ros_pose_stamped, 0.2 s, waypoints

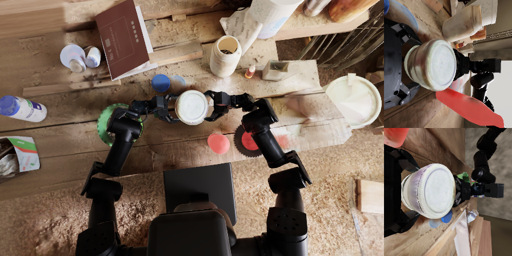R 438 -75 68, 5 85 -52, 100 -6 -1, 98. L 443 26 69, -3 -86 -51, -100 3 1, 96. Camera 287 -45 940, 7 3 -100, -10 -99 -4
right_pose: {position: {x: 0.4381, y: -0.0755, z: 0.0677}, orientation: {x: -0.636, y: -0.596, z: -0.354, w: 0.338}}
right_gripper: {position: 0.0979}
left_pose: {position: {x: 0.4432, y: 0.0263, z: 0.0691}, orientation: {x: 0.606, y: -0.624, z: 0.340, w: 0.357}}
left_gripper: {position: 0.0963}

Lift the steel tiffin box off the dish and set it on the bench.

right_pose: {position: {x: 0.4375, y: -0.0802, z: 0.0743}, orientation: {x: -0.628, y: -0.598, z: -0.361, w: 0.344}}
right_gripper: {position: 0.0946}
left_pose: {position: {x: 0.4413, y: 0.0058, z: 0.0749}, orientation: {x: 0.597, y: -0.625, z: 0.345, w: 0.364}}
left_gripper: {position: 0.0935}
